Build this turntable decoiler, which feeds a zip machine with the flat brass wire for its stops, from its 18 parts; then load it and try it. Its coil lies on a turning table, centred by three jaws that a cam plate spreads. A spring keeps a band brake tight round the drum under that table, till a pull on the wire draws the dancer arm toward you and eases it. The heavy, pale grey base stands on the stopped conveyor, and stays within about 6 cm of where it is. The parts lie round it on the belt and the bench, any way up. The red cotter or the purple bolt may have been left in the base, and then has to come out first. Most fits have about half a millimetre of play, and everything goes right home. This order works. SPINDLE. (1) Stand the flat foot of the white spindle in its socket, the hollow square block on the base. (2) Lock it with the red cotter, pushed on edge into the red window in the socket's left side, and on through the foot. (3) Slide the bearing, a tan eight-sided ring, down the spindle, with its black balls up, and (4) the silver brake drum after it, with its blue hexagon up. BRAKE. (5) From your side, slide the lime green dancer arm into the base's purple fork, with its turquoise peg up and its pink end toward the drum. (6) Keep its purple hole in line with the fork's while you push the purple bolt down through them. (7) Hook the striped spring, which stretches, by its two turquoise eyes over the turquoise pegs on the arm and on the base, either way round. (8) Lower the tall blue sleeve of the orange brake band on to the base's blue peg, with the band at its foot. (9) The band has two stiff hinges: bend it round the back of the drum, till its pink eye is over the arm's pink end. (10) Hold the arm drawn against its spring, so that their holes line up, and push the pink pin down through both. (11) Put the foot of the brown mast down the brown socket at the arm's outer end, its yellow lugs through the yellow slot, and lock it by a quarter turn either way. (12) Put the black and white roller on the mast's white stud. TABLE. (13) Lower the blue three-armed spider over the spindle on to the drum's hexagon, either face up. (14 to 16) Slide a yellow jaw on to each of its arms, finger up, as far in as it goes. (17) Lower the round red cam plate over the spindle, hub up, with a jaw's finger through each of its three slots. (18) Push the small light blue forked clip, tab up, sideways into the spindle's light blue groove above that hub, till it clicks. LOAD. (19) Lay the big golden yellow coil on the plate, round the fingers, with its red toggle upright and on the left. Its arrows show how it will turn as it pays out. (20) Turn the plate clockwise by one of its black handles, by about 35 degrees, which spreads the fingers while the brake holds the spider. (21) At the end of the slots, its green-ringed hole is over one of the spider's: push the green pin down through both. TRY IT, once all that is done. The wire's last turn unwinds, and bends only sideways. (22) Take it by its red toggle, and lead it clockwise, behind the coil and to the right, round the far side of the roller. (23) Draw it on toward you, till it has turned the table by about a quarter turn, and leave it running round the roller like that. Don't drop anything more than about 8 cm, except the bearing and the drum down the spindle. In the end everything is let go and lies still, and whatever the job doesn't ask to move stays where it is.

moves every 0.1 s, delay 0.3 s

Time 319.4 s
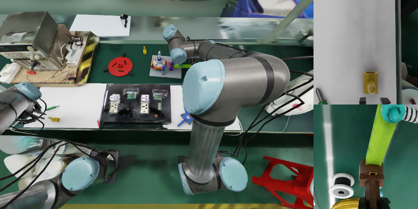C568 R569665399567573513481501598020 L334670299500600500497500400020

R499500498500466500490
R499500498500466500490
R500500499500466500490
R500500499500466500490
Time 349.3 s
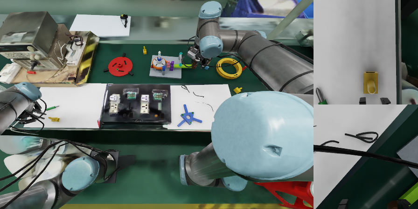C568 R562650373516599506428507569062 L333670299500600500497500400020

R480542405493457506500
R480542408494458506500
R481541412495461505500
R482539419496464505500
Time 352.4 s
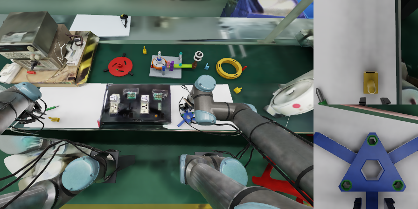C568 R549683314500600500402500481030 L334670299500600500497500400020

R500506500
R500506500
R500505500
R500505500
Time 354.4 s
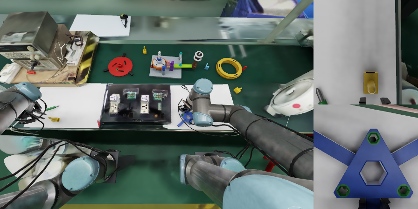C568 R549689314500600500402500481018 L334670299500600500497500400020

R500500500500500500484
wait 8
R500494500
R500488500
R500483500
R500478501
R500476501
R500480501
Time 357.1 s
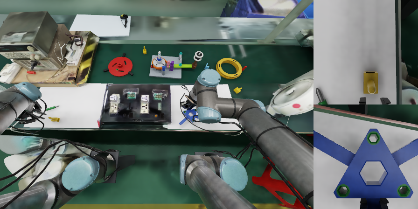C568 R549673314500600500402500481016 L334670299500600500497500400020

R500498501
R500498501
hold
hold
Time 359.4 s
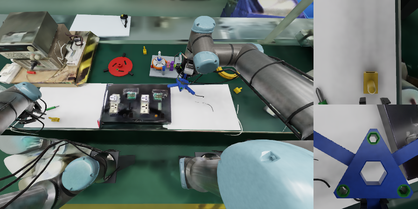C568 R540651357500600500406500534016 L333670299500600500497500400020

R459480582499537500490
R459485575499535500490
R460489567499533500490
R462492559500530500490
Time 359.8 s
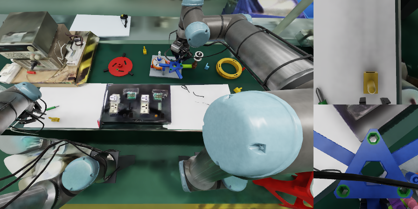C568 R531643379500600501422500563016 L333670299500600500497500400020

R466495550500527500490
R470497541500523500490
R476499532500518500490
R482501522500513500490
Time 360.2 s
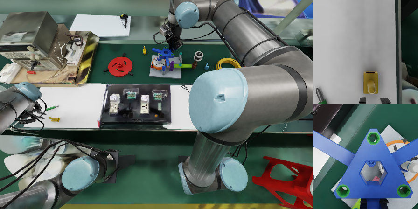C568 R521640396500600500443500582016 L333670299500600500497500400020

R489502514499508500490
R493502508499505500490
R497502504
R498502502
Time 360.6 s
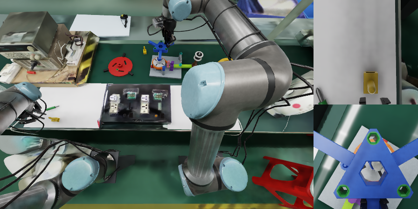C568 R515639405500600500457500590016 L333670299500600500497500400020

R499502501
R499502500
R500502500
hold
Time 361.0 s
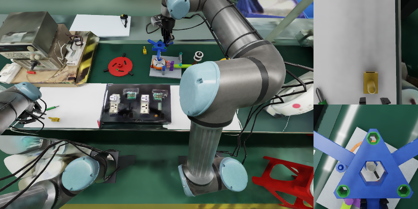C568 R514639406500600500460500591016 L333670299500600500497500400020

hold
hold
hold
R500506500
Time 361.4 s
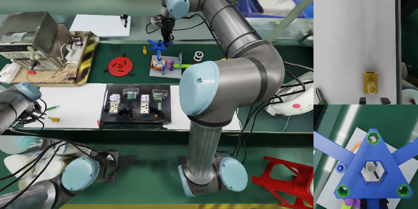C568 R514639406500600499460501592016 L333670299500600500497500400020

R500511500
R500516500501501500490
R500519500
R500521500
R500521500
R500521500
R500522500
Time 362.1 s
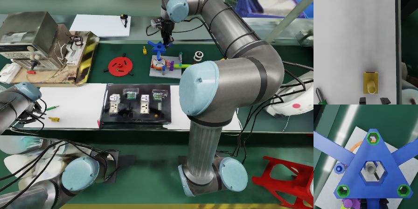C568 R513642406500600500460500592016 L333670299500600500497500400020

R500522499
R500522499
R500521500
R500521500
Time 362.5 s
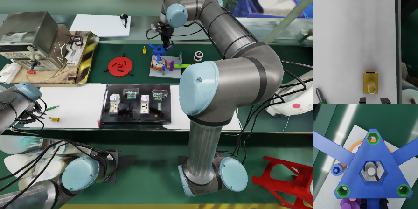C568 R513647406500600500461500592016 L333670299500600500497500400020

R500517500
R500516500
R500514500
R500514500
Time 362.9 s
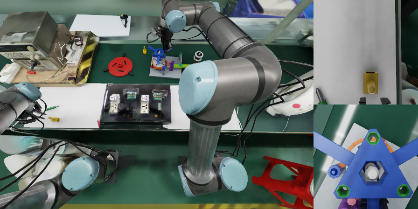C568 R514653406500600500461500592016 L333670299500600500497500400020

R500513500
R500512500
R500511500
R500510500
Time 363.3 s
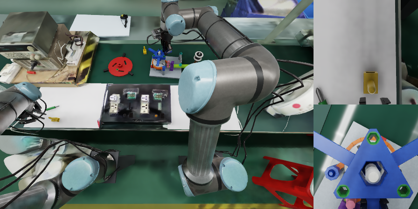C568 R514656406500600500461500592016 L333670299500600500497500400020

R500507500
R500507500
R500506500
R500506500
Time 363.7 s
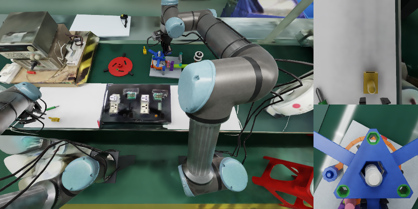C568 R514659406500600500461500592016 L333670299500600500497500400020

R500506500
R500506500
R500506500
R500505500
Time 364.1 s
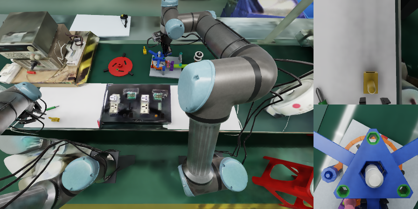C568 R514660406500600500461500592016 L333670299500600500497500400020

R500505500
R500505500
R500505500
R500504500
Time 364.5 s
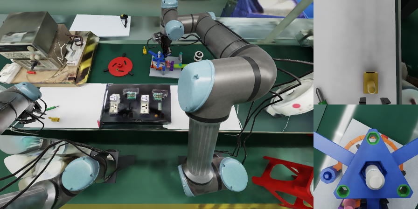C568 R514662406500600500461500592016 L333670299500600500497500400020

R500504500
R500504500
R500504500
R500504500
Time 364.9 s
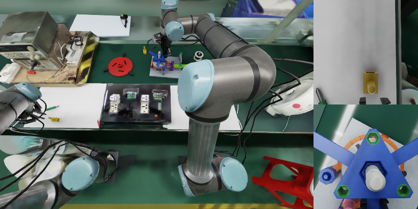C568 R514663406500600500461500592016 L333670299500600500497500400020

R500504500
R500504500
R500503500
R500502500
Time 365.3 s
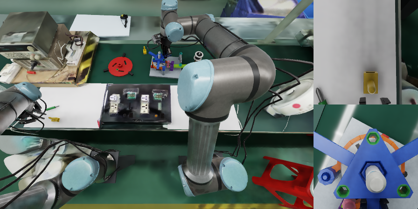C568 R514663406500600500461500592016 L333670299500600500497500400020

hold
hold
R500501500500500499514
R500501500500500499508
R500501500500500499508
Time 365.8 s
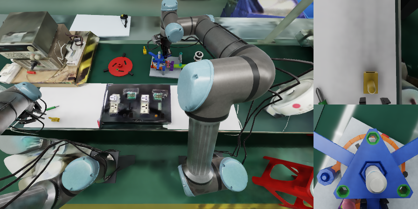C568 R514664406500600500461500592017 L333670299500600500497500400020

R500501500500500500508
R500501500500500500505
hold
hold
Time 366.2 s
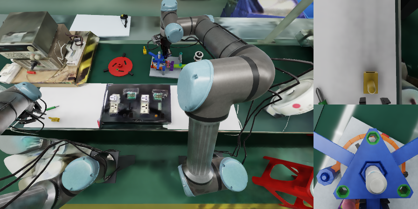C568 R514664406501600500461500592023 L333670299500600500497500400020

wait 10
R500493500
R500487500
R500482500
R500478500
R500476500
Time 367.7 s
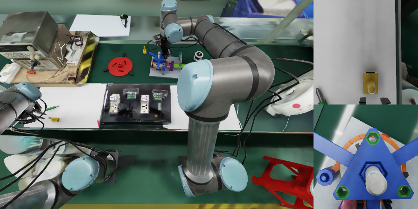C568 R514664406501600500461500592024 L333670299500600500497500400020

R500480500
R500485500
R500491501
R500495501
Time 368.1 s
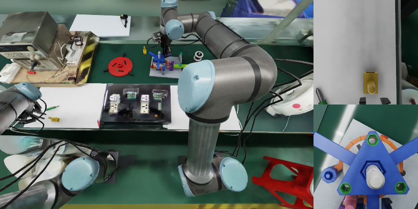C568 R514660406501600500461500592024 L333670299500600500497500400020

R500497501
hold
hold
hold
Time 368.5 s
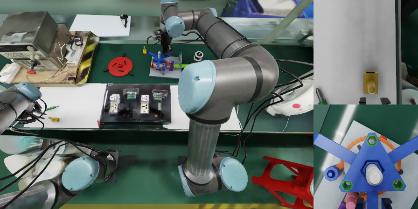C568 R514657406501600500461500592024 L333670299500600500497500400020

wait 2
R510497493
R533488476498499500500
R562479450497497501500
R587473422495496502500
R574478430496497502500
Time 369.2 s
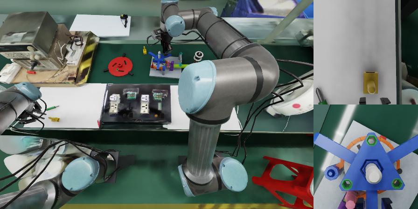C568 R514656406501600500461500592024 L333670299500600500497500400020

R578480415496497502500
R570486412496497502500
R559490420497497502500
R541495440497498502500
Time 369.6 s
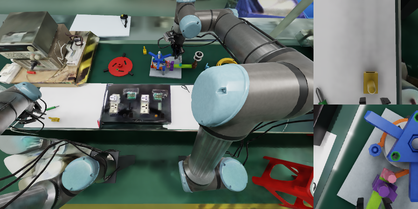C568 R531650392500600497458502591024 L333670299500600500497500400020

R524498462
R512500479
R505501489
R502501494
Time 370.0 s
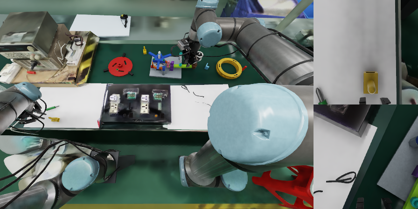C568 R546647374498600495456504590024 L333670299500600500497500400020

R501501497
R500501499
R500501500
hold
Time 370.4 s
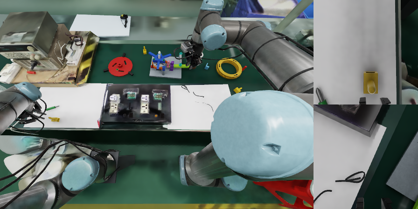C568 R548647370498600494456504590024 L333670299500600500497500400020

hold
R507503502
R526508507500499500500
R555516512499498501500
R589526515499498502500
R623535515498497503500
R604530510498498503500
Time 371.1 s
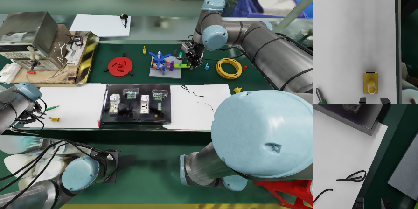C568 R550648370497600494456504589024 L333670299500600500497500400020

R624535504498497504500
R641540494499497505500
R615532492499498504500
R631537481499497505500
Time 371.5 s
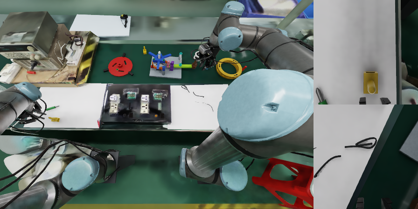C568 R574654374495600492454505589024 L333670299500600500497500400020

R596528483500498503500
R610532473500498504500
R617535463500498505500
R594529468500498504500
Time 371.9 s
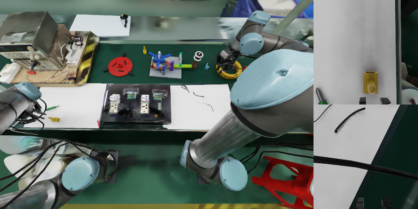C568 R604663373492599491452504587024 L333670299500600500497500400020

R595530462501498504500
R583527463501498504500
R568522467501499503500
R548516476
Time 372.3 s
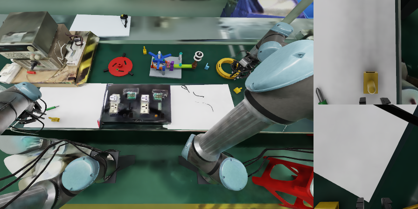C568 R630670366489599491450502587024 L333670299500600500497500400020

R529510485
R515506492
R507503496
R503502498
